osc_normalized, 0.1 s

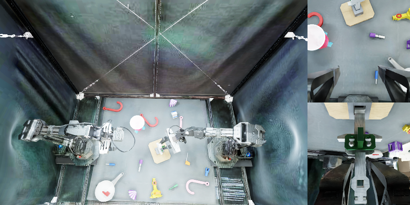R 7 -40 141, -24 65 -72, -93 -37 -2, 18. L -4 212 299, 1 -39 -92, -100 -1 -1, 61. Camera -219 16 1240, 44 -1 -90, 1 -100 1

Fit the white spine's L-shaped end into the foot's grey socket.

[0.001, -0.003, -0.010, 0.000, 0.000, 0.000, 1.00, 0.000, 0.000, 0.000, 0.000, 0.000, 0.000, -1.00]
